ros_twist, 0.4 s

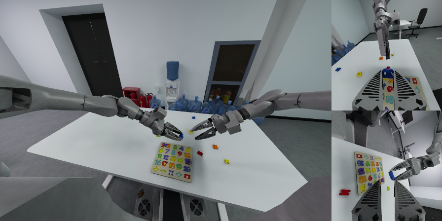R 191 -137 179, 1 86 -51, 27 49 83, 46. L 192 -49 167, -1 -83 -56, -99 9 -12, 36. Base. Camera -238 26 581, 87 0 -50, 0 -100 -1

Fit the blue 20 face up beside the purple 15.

right_twist: {linear: {x: -0.014, y: 0.113, z: 0.105}, angular: {x: 0.76, y: -0.03, z: 0.02}}
right_gripper: {position: 0.047}
left_twist: {linear: {x: -0.028, y: 0.064, z: 0.124}, angular: {x: -0.78, y: 0.48, z: 0.22}}
left_gripper: {position: 0.031}
cmd_vel: {linear: {x: 0.000, y: 0.000}, angular: {z: 0.000}}
